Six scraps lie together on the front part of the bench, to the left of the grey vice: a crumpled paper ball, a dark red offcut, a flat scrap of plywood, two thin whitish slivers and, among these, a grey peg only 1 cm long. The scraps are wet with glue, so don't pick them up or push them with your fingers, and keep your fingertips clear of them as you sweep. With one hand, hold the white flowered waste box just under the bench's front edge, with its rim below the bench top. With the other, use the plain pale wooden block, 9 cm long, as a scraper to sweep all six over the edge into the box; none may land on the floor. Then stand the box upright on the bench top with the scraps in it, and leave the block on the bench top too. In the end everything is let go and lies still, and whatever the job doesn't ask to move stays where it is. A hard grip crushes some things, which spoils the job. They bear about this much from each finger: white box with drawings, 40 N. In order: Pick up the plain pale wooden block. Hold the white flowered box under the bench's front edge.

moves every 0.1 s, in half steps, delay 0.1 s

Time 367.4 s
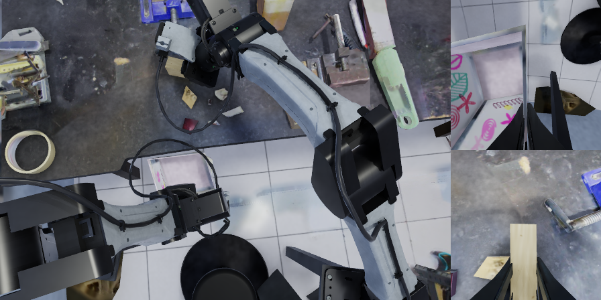C578 R480662331446582517521494598023 L480698263501597523513523403003

R499494516 L526484541508502494500
R499492516 L528484537508502494500
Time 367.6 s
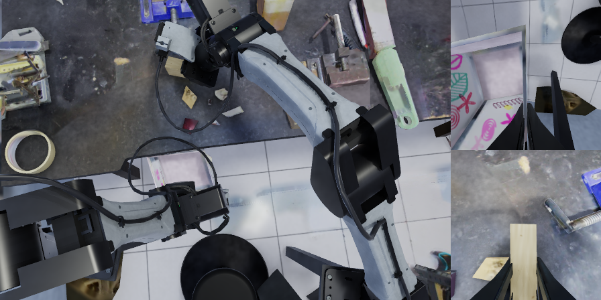C578 R479663331446583517521494598023 L480698264501597523513523404003

R499490514 L526484531508504494500
R501490514 L525486525508504494500
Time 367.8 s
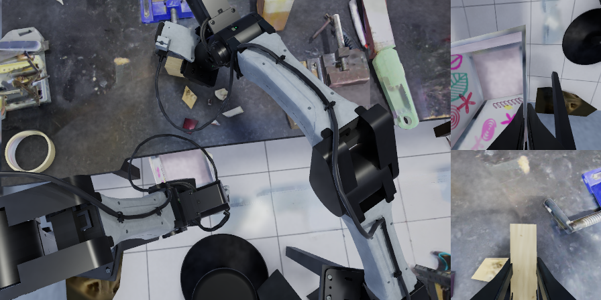C578 R479663331446583517521494598023 L481697265501597523513523404003

R501488514 L523486523508502496500
R501488514 L523486523508502494500
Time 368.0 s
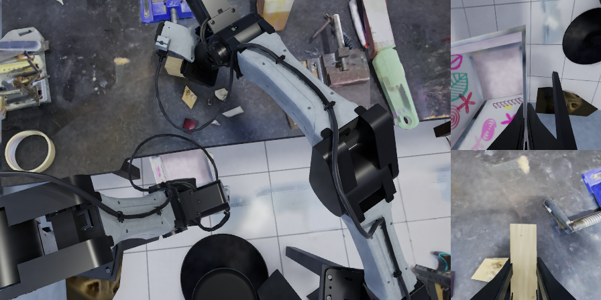C578 R479662331446582517521494598023 L481697265501597523512523403003

R501492510 L523486523508502494500
R504496508 L517488521508502496500
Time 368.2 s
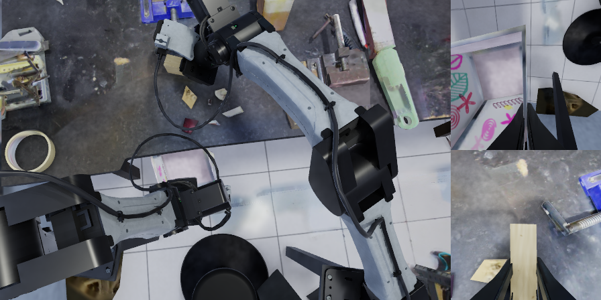C578 R479661332446582518521493597023 L482697266502597524512524404003

R504500506 L513490517506500496500
R504500504 L509494510
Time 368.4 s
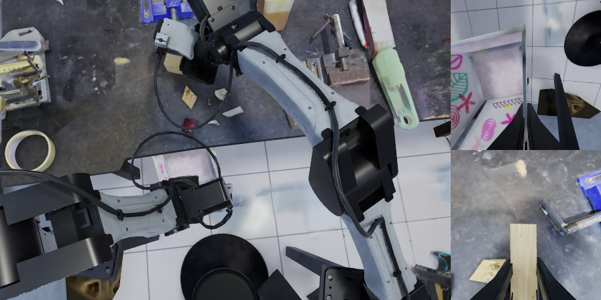C578 R479661332446582518522493597023 L483696267503597526512525404003

L506496504
L504496502
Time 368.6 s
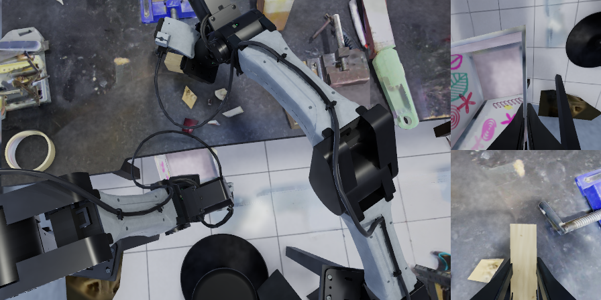C578 R479661333446582518522493597023 L483696268503596526512526404003

hold
hold
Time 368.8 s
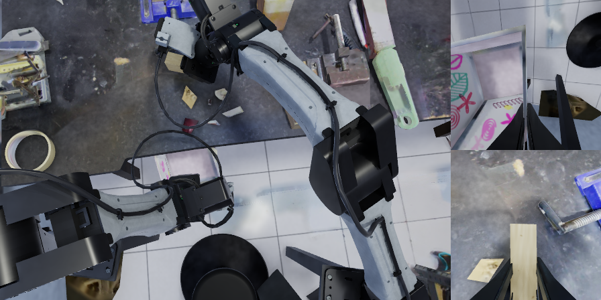C578 R479661333446582519522492597023 L483696268503596527512526404003

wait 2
R500508500
R502516500
R502530500
R504546494
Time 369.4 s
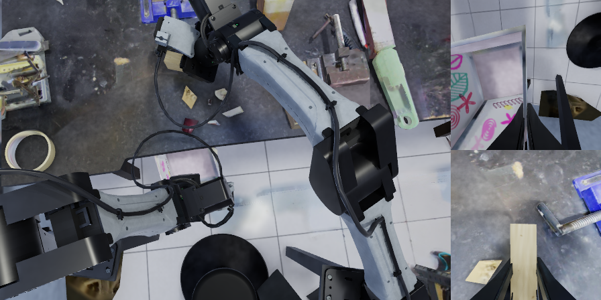C578 R479661334445581520522491597023 L483696268503596527512526404003

R505548486494500498490
R505546480494498498490
